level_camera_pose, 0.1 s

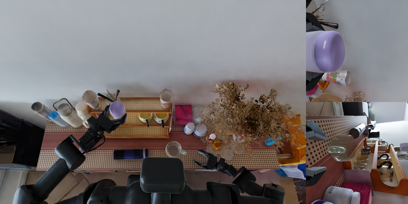R 269 1243 162, -88 20 43, 44 -1 90, 56. L -172 874 338, 62 10 77, 78 1 -63, 74. Camera 1302, -1 92 40, 100 1 0
R567811291412520543544499590056 L457719335562510577578501437074

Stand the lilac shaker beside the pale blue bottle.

R565811289412517545546500589055 L448721332562510578578500438032
